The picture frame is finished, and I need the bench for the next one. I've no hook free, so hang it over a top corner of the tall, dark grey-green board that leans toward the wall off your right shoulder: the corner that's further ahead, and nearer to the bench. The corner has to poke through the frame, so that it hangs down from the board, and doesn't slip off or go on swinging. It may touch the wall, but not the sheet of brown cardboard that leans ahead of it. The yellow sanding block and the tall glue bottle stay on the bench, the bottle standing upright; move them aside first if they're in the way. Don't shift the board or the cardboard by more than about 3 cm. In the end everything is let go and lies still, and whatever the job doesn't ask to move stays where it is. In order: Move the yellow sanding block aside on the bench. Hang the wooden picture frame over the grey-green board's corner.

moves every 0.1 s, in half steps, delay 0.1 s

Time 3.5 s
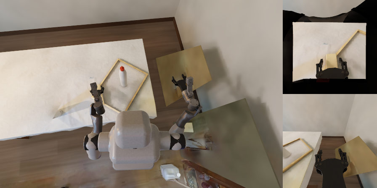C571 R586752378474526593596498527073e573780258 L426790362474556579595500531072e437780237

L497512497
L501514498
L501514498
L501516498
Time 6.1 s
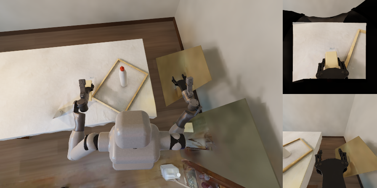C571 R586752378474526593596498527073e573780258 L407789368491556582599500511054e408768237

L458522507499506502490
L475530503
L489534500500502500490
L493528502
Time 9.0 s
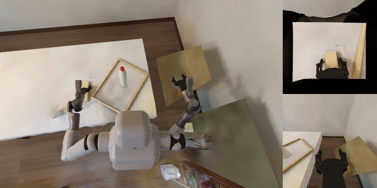C571 R586752378474526593596498527073e573780258 L400798369496558581600499505071e401762237

L548440510498514499500
L562454507496518499500
L569462505495520496500
L574470499496522494500
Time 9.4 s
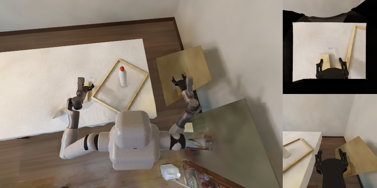C571 R586752378474526593596498527073e573780258 L409790370505562579600498496071e399761240

L573472494496522494500e474476516
L575476489494522493500e472472517
L545482496498514499500
L547484495499514497500
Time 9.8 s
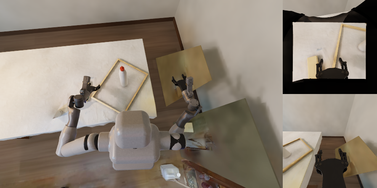C571 R586752378474526593596498527073e573780258 L423787368519565573598492482071e395758244

L563486486498516495500
L575484484498518495500e480476514
L550486492499512497500e473468509
L546488492502510501500
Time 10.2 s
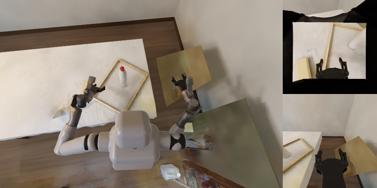C571 R586752378474526593596498527073e573780258 L435786365528567569595488472071e393756246

L563490488503510499500
L579490484501514496500e493492517
L553490491501510496500e483478515
L546490492502508501480
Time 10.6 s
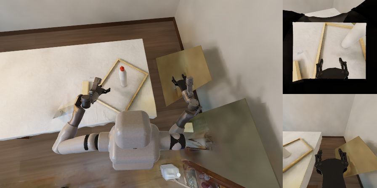C571 R586752378474526593596498527073e573780258 L446785362534567566593487466071e391754248

L563494488502508501480
L581492485503510497487
L555490491503506497500e495494519
L554492493504504500500e495494524
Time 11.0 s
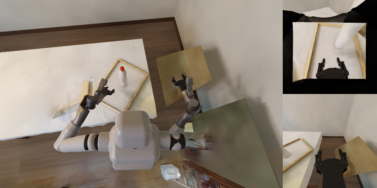C571 R586752378474526593596498527073e573780258 L457786359537567564591487461053e392756251

L560494494505506504500
L582494487504508500500
L554490493504504500500
L557492492504504500500e511512528
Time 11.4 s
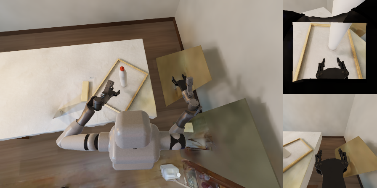C571 R586752378474526593596498527073e573780258 L468787357537567564590490459052e395758256

L567494494506504502500e518516537
L583496490506506502500
L556492494504504500500
L556492494504504500500
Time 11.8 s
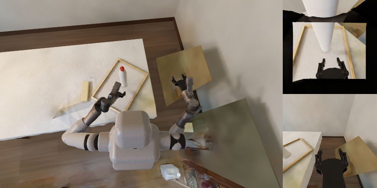C571 R586752378474526593596498527073e573780258 L480787356537567565590493457052e400763262

L563494497506502502500e533522537
L583496490504504500500e541524544
L551494496
L546496497504502500500
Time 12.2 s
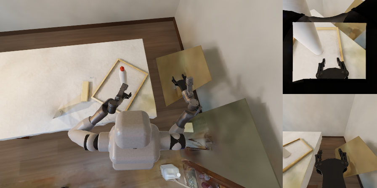C571 R586752378474526593596498527073e573780258 L491788354537566565589495455052e406767268

L543496500506500502500
L552496494e527510530
L539496498504502501500e518502531
L525494501
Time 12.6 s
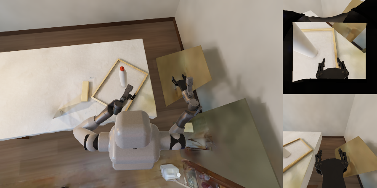C571 R586752378474526593596498527073e573780258 L499788353536566566589498454052e412770272

L522494500
L518494503
L519494501
L516494502504500500500e506498517
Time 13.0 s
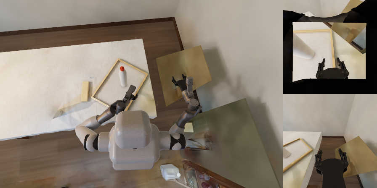C571 R586752378474526593596498527073e573780258 L503789353536565567589499454052e414771275

L517494500e505496519
L514496501
L514494503
L509494504
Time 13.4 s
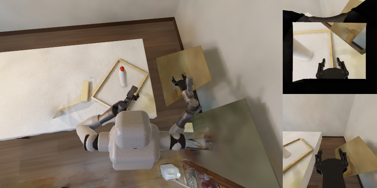C571 R586752378474526593596498527073e573780258 L506789352535565567588500453052e416771277

L503492503
L501492503
L501492503
L501492503
L501494503
L502494501
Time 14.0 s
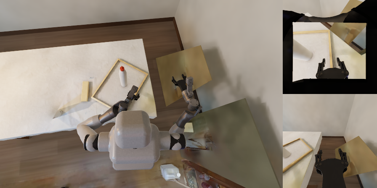C571 R586752378474526593596498527073e573780258 L507789353535565568589500454052e416771277

L502496501
hold
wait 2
L499506504
L500510506
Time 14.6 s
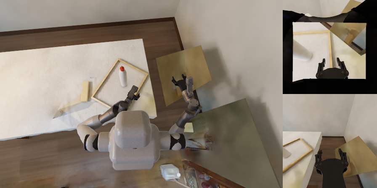C571 R586752378474526593596498527073e573780258 L507788353536564568589500454052e417771277

L497516507499498504500
L498518506
L501518503
L502520501
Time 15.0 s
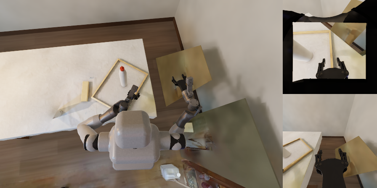C571 R586752378474526593596498527073e573780258 L507790355535564568589500455052e417771278

L500520500
L497522501
L499522502
L499522502
